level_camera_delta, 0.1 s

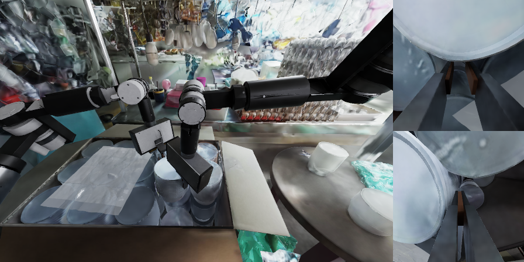R -40 404 277, -11 99 11, 69 16 -71, 0. L -144 404 386, 11 99 -11, -72 0 -69, 17. Base. Camera 450, 0 55 83, 100 0 0

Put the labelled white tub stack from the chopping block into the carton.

R500502500500500500500 L500503500500500500499 B500500500
